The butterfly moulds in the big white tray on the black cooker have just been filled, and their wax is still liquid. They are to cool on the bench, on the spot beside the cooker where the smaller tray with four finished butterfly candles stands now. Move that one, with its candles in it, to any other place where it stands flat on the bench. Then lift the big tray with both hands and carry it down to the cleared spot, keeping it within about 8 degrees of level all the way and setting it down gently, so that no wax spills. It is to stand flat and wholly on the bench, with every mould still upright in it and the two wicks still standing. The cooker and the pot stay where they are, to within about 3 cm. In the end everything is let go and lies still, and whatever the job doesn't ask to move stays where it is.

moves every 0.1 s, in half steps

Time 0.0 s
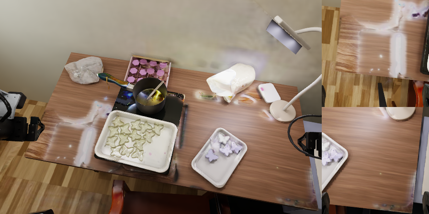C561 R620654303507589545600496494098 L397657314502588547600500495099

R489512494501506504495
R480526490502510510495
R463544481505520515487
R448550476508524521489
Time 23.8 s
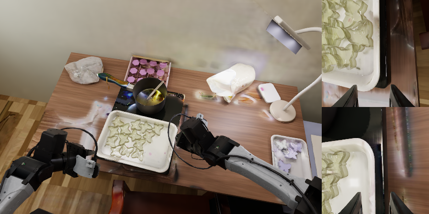C561 R521699322469582547585546476030 L440699304548580535479549416034

R493496518506504499500 L506512499
R495492515506504499500 L504506497
R497490515508504500500 L504504497
R498490513506504501500 L504504499
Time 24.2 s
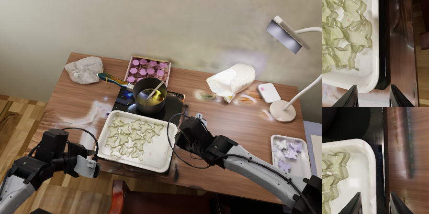C561 R520699323468582547585547476030 L440699304548581535479549415034

R498492513506504499500 L504504497
R500492510506504499500 L502504498
R500492510506504499500 L502504498
R500492510506504499500 L504504497
R500492510506504499500 L504504497
R500492510506504499500 L504504499
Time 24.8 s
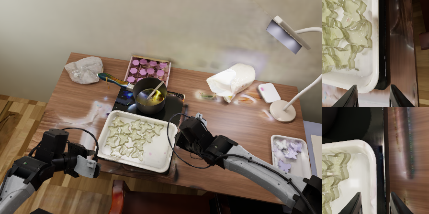C561 R520699323469582548585546476030 L440699304548581535479549415034

R500492510506504499500 L502504500
R498492509 L502504498
R497494505 L502504498
R495496503 L502504500
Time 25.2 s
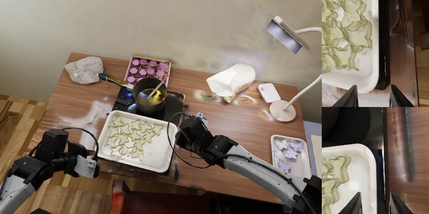C561 R521699324470582549585546475030 L440699304548581535479549415034

R495498503 L502504500
R495498503 L502504498
R494498501 L502504498
R494498501 L504504499
R494498501 L502504498
R494498501 L502504498
R494498501 L502504498
R496498501 L502504498
R496498501 L502504498
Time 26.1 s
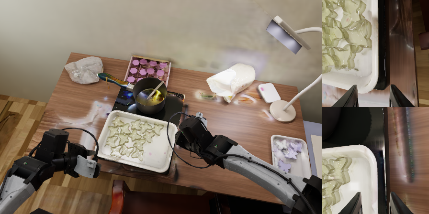C561 R520699324470581550585546475030 L440700304548581535479549415034

L502502500
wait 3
R494510501 L509512502500502498495
R489520504 L516522507500502498495
R487528507 L520530506498502498495
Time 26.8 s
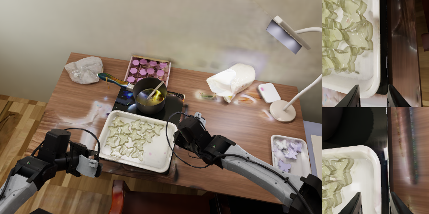C561 R519700325469581551585547476030 L442702305549580535478550416029

R489530508 L519530504
R495520507 L511520502
R496514509500500500492 L507518503
R496510511500500500492 L507516505
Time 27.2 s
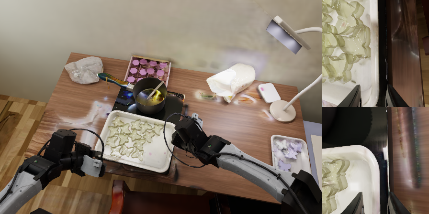C561 R517704326470581550585547476025 L444705306550580534478550416027

R496512511 L509518504
R500512508 L505514503
R500510508500500500495 L505514503498498502493
R498510511500500502495 L505514505498498502493
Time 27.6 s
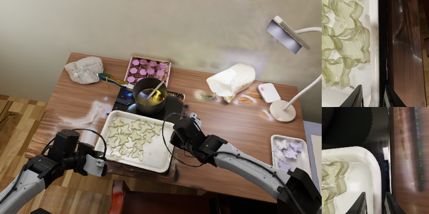C561 R516705327470581550585547476020 L446707307550580534478549416022

R498512513 L507516505
R502512510 L505514505
R504508507 L502510502
R506502507 L500506500
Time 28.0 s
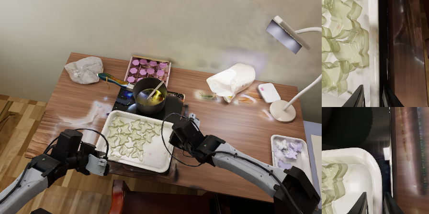C561 R516707328470581550585547476019 L446709307549580534478549415021

R505500505
R505500505
R505502505
R506500507
R505502505
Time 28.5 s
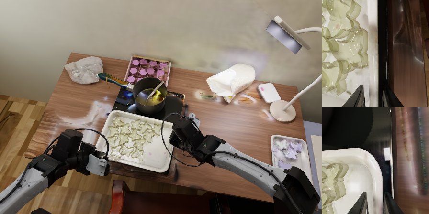C561 R516707328470581550585547476019 L446709307549581534478548415021

R505502505
R505502505
R505502505
R505502505
R505502503
hold
R502500502500500500493 L500500500500500500492
R502500502498500500493 L500500500500500500492
R502502502498500500493 L500500500500500500493
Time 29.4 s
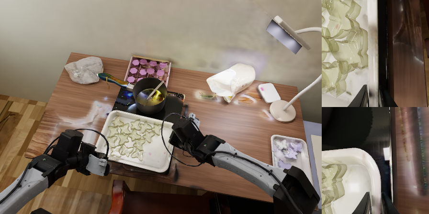C561 R516707328470581550585547475011 L446709307548581534479548415013

hold
R500498502
R498498500
R498498500500498500491 L500500500500500500489
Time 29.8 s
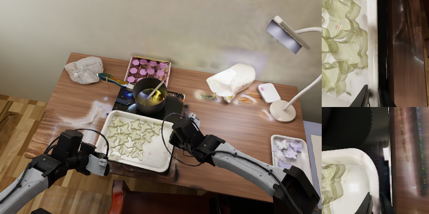C561 R516707328470581550585547475009 L446709307548581534479548415012

R498498500500498500491 L500500500500500500489
R498498500500498500492 L500500502500500500490
hold
hold
hold
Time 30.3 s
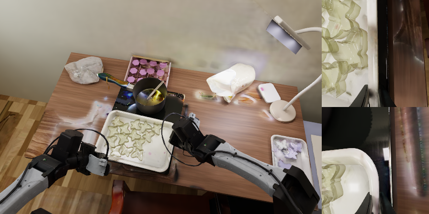C561 R516707328470581550585547476009 L446709307548581534479548415012

hold
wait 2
R500470498501500504492 L505470505505500497490
R499442496506500507492 L512440508513500493490
R513434483504500507492 L523416501515500493490
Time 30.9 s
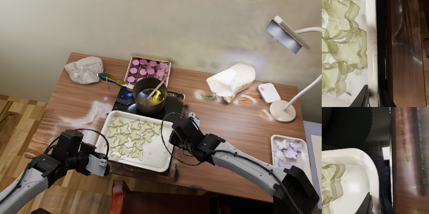C561 R516707328470582549586546476009 L447709306548581533478547415012

R527426474503500505492 L532394498516500491490
R555428470505502505492 L557396499518500488490
R573440469507502505492 L577408497516498489490
R560462472505502503492 L562428502514496489490
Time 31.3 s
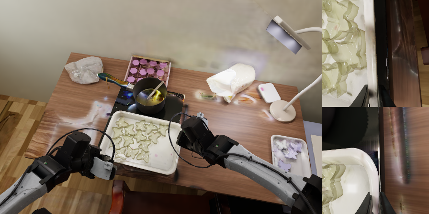C561 R523700324470582549586546476009 L454701303548581534477549416011

R560476475 L566442501510494488490
R569486476 L576452501508494488490
R561486479 L568452504508494488490
R564482483507498505492 L573448508510492488490
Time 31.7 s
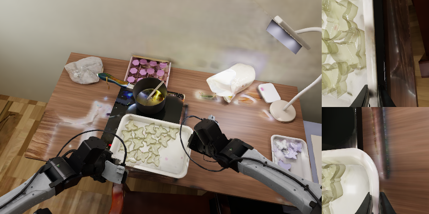C561 R532700321470583547586545475009 L463702299547582532476547415011

R571482486507498505492 L581446506510492488490
R560482484507498503492 L571448508509492486490
R562480485507498503492 L575446507509492486490
R570484484507498505492 L582446504509492486490
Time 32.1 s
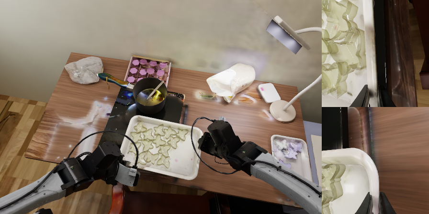C561 R543700320470583547586545476009 L473701297547582533477547415011

R560486484507498505492 L573448508509492486490
R560484486507498505492 L575448509509492486490
R567486486505498505492 L581446508507492484490
R556486486505498505492 L571446510507492484490
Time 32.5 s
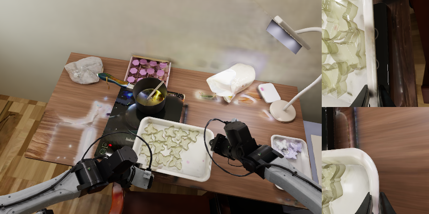C561 R553700318469582548586545477009 L484701296547582533477548415011

R561486488507498503492 L577446509507492484490
R569490486505498503492 L585446507507492484490
R562490485505498503492 L581446508505492485490
R564490485505498503492 L583448508505492485490
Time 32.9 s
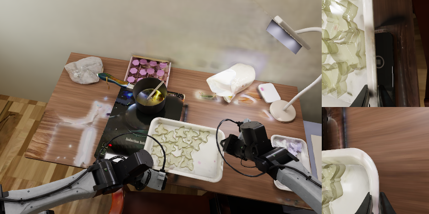C561 R563699318469582548586545477009 L495701295547582534478548415011

R571492488505498505492 L589446508505492485490
R560494486503498504492 L581448508505492485490
R561494488503496504492 L583446508505492485490
R565494491503496505492 L588446509505492485490
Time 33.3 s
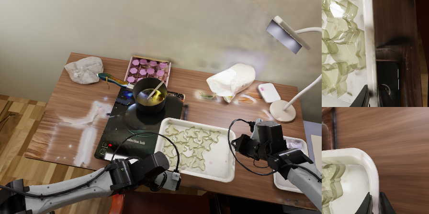C561 R575699318469582547586545478009 L506701295547582534478548415011

R557494490505498505492 L579446508505492483490
R560492492505498505492 L583446508505492483490
R567490497505498505492 L589444508503492485490
R556488497505498505492 L579444508505494485490
